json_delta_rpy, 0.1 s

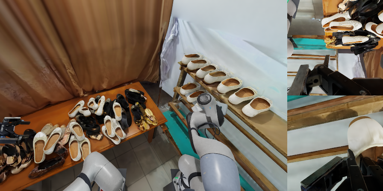R 355 -462 393, 26 -61 -75, 95 30 9, 9. L 174 693 466, 36 -61 -71, 86 51 0, 88. Camera -129 70 1092, 68 -2 -73, 0 -100 3

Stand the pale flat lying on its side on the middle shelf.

{"right": {"position": {"x": 0.0, "y": 0.0, "z": -1.1}, "grip": 0.00}}
